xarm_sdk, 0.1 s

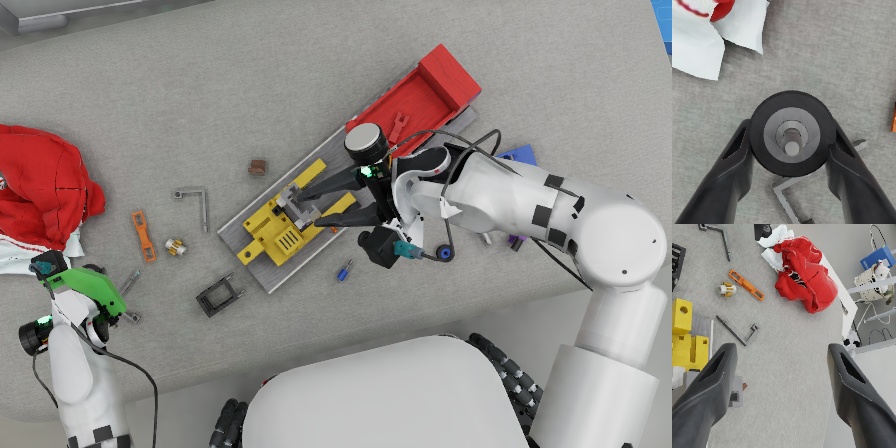R 291 5 238, 2 92 -40, 65 29 70, 40. L 292 321 51, 55 6 -83, 19 -98 5, 29. Camera 204 9 1023, 9 -3 -100, -22 -97 1
right.set_servo_cartesian([291.2, 4.5, 238.1, 119.9, -36.3, 160.1])
right.set_gripper_position(824)
left.set_servo_cartesian([291.6, 320.6, 51.0, 176.4, -33.2, 13.2])
left.set_gripper_position(600)

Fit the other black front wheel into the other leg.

right.set_servo_cartesian([291.3, 4.5, 237.8, 120.0, -36.3, 160.1])
right.set_gripper_position(848)
left.set_servo_cartesian([293.1, 315.0, 50.8, 176.2, -33.7, 12.8])
left.set_gripper_position(0)
